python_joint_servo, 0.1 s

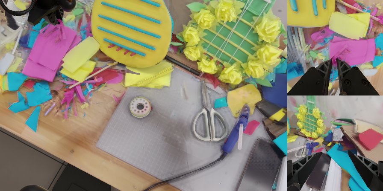R joints -119 -78 124 -134 -5 48 51, 358 -303 163, 77 21 -60, 28 -96 2, 82. L joints 158 60 -90 -69 -62 -12 -40, 449 406 71, 0 0 -100, -100 2 0, 12. Camera 114 -21 811, 31 16 -94, 45 -89 0
right.servo_j([-2.084, -1.363, 2.167, -2.331, -0.085, 0.840, 0.893])
right.gripper.move(0.082)
left.servo_j([2.756, 1.053, -1.563, -1.203, -1.079, -0.203, -0.703])
left.gripper.move(0.012)

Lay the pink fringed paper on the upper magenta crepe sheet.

left.servo_j([2.802, 1.056, -1.575, -1.178, -1.082, -0.205, -0.685])
left.gripper.move(0.006)
